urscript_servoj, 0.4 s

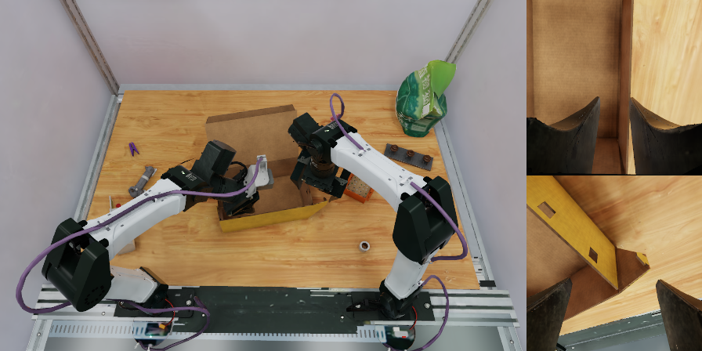R joints 35 101 87 -70 11 61, 272 -114 122, 18 -10 -98, -44 -90 1, 87. L joints -37 78 54 -29 29 32, 226 58 128, 13 -70 -70, -98 -20 2, 28. Camera -162 10 956, 50 2 -87, 1 -100 -1
servoj([0.6158, 1.7631, 1.5209, -1.2220, 0.1911, 1.0666]) # right
rq_move(2) # right
servoj([-0.6385, 1.3637, 0.9501, -0.5145, 0.5022, 0.5563]) # left
rq_move(173) # left

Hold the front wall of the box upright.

rq_move(0) # right
servoj([-0.6411, 1.3669, 0.9386, -0.5261, 0.5174, 0.5545]) # left
rq_move(174) # left
